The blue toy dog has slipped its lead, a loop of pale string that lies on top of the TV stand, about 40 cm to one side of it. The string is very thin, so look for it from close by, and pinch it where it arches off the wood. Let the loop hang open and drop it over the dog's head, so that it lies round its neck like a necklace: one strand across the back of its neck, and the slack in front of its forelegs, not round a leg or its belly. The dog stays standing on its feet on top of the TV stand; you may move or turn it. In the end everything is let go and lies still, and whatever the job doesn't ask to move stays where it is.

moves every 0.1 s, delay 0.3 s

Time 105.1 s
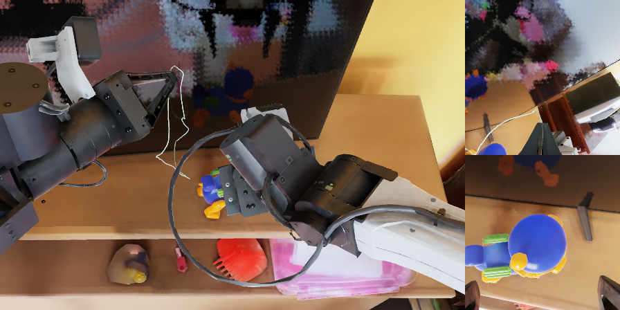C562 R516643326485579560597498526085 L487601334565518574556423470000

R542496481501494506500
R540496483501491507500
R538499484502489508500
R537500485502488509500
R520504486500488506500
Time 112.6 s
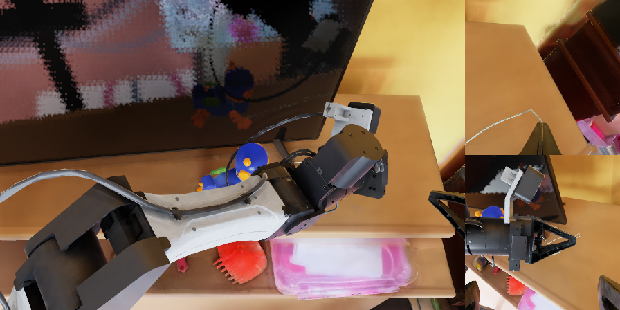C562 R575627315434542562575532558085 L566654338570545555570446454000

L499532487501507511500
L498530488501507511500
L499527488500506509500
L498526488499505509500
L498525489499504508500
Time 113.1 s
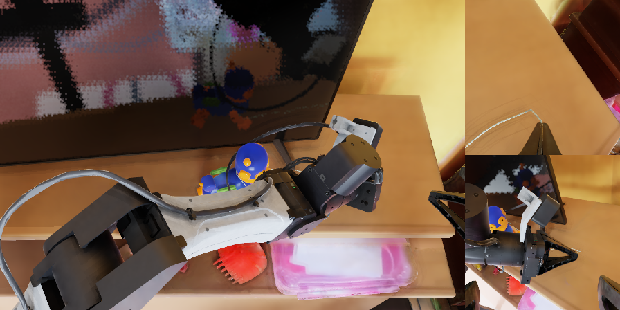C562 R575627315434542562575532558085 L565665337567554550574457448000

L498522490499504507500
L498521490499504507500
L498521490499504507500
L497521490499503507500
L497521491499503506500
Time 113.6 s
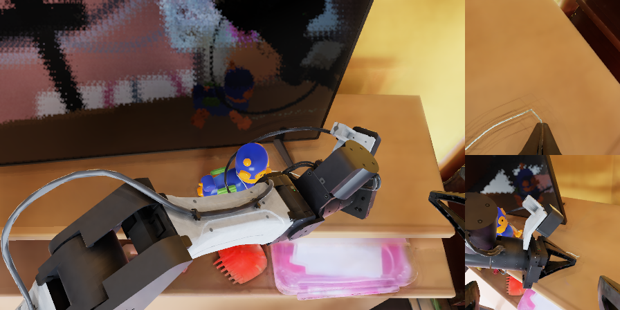C562 R575627315434542562575532558085 L564670336565558549575463445000

L498518491499503505500
L499517491498502504500
L499516490498502504500
L499516491498502504500
L499516491498502504500
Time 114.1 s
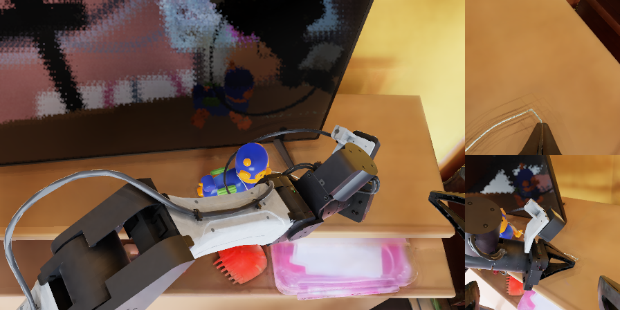C562 R575627315434542562575532558085 L563672335564560548575466443000

L499516491498502504500
L500513492498501503500
L500508493
L501503496
hold
hold
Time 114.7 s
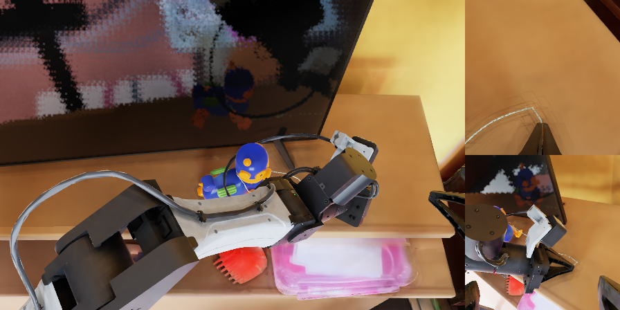C562 R575627315434542562575532558085 L562676334562563546575468443000

hold
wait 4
L499500500500500500530
L499500500500500500530
L499500500500500500518
hold
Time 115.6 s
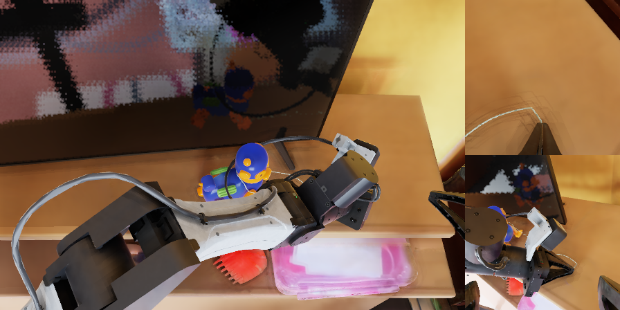C562 R575627315434542562575532558085 L563676333562563546575468442006

L496493500
L493486500
L489476499
L489463499
L488447501
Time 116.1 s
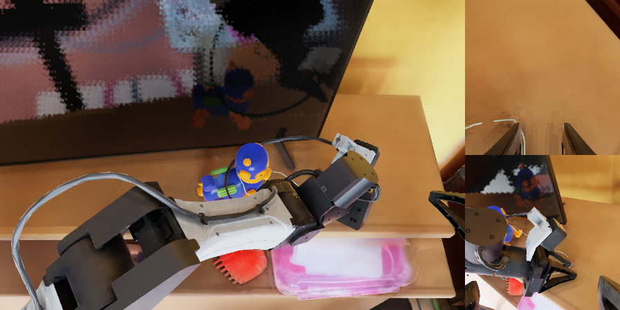C562 R575627315434542562575532558085 L562677333562564546575468442030

L489433505503501496500
L486418508504500494500
L482411509504500494500
L486431507504500494500
L483433503504500495500
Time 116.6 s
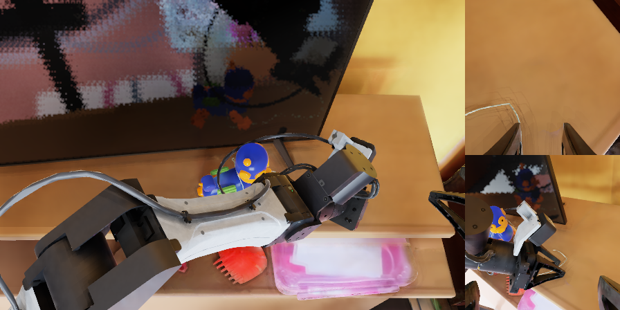C562 R575627315434542562575532558085 L558670331559568543576470443030

L476435499503501497500
L465429494504501498500
L458421494506502497500
L456431493507502498500
L458445492507503499500
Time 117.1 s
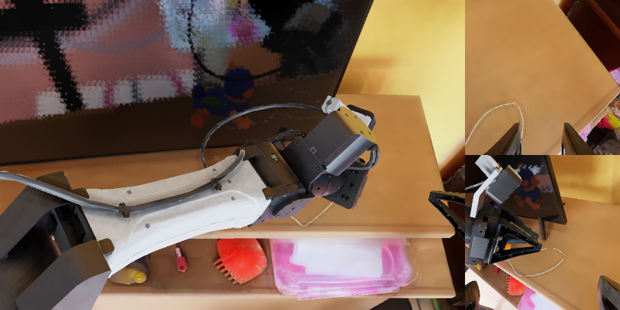C562 R575627315434542562575532558085 L550650330559568543576469443030

L459460490507504502500
L471474493505503502500
L470475493506503502500
L464475491506503502500
L456473489507504503500
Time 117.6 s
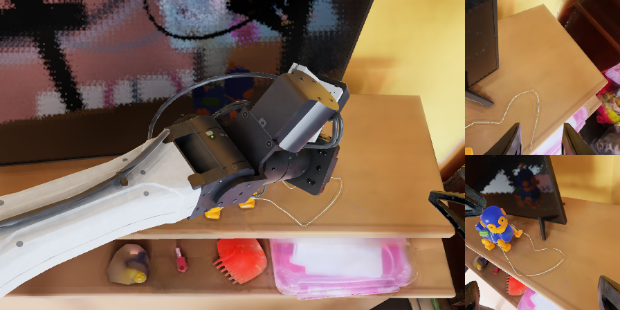C562 R575627315434542562575532558085 L535630327560566545576473440030

L468471494507503501500
L468473493507503501500
L463481491506503502500
L455483489506503504500
L453479489507504503500
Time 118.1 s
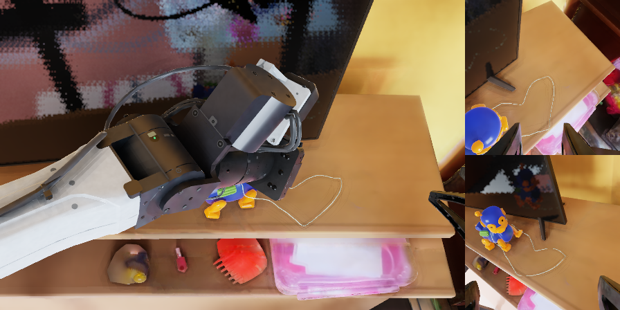C562 R575627315434542562575532558085 L523625323558567546575479437030

L455479488507504502500
L458483489507504502500
L470487492505503501500
L474490493505503501500
L477493493504503501500
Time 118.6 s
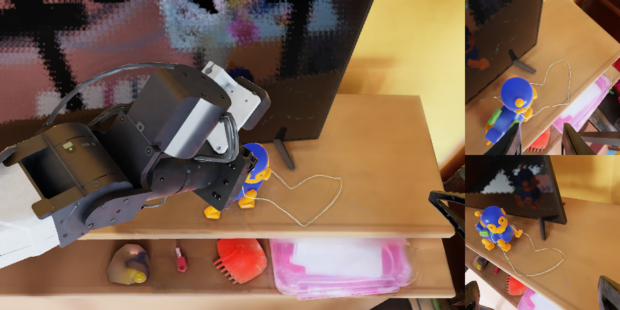C562 R575627315434542562575532558085 L507621319555569547574486434030

L476493493503503501500
L479491493504502501500
L483491494504502500500
L485492495503502500500
L485493496503502500500
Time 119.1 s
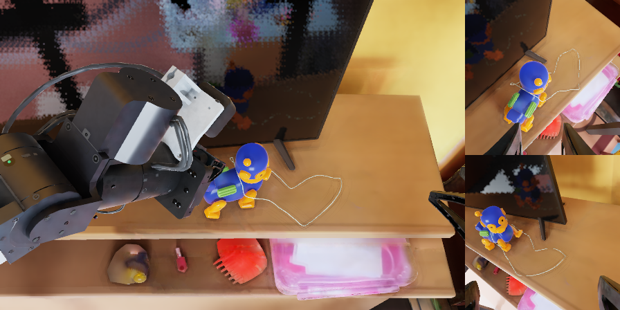C562 R575627315434542562575532558085 L497620317554569548573490432030

L486494496503501500500
L486493495503501500500
L487493495
L490494497
L492494498
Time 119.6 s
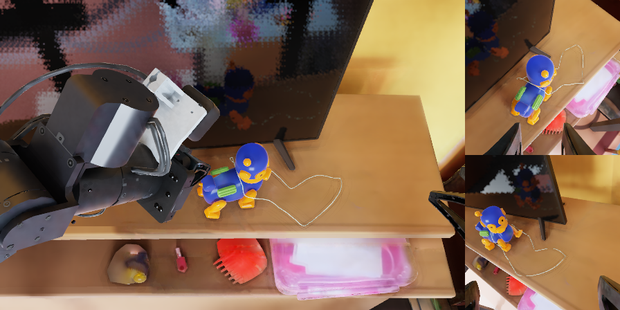C562 R575627315434542562575532558085 L493619315554569549572492431030

L494495498
L494495498
L494495498
L494495498
L495495498
L497497499
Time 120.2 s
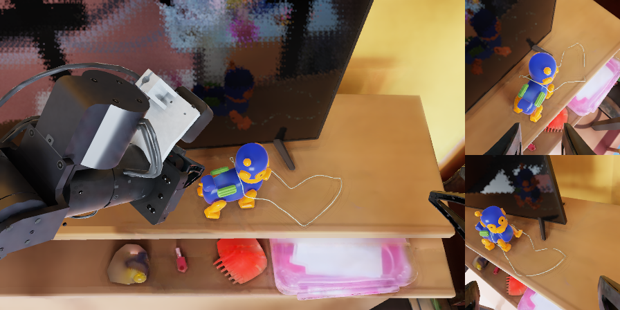C562 R575627315434542562575532558085 L492619315554569549572493431030

hold
hold
hold
hold
hold
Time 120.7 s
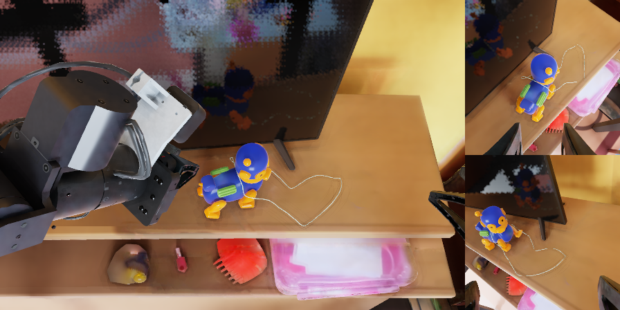C562 R575627315434542562575532558085 L490617315555567550572493431030

hold
hold
hold
hold
hold
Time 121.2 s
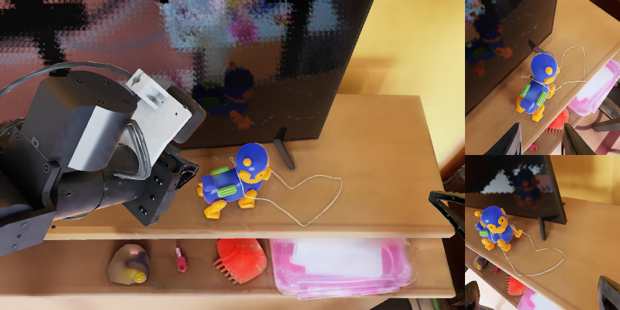C562 R575627315434542562575532558085 L490618315555567550572493431030

hold
hold
hold
hold
hold
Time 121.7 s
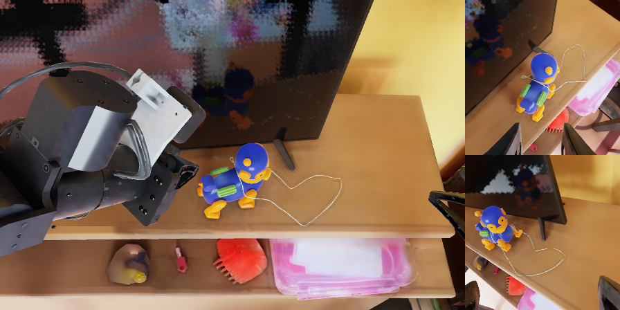C562 R575627314434542562575532558085 L490618315555567550572493431030

hold
hold
hold
hold
hold
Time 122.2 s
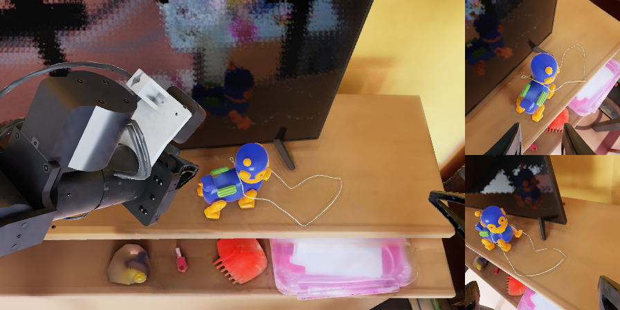C562 R575627314434542562575532558085 L490618315555567550572493431030

done
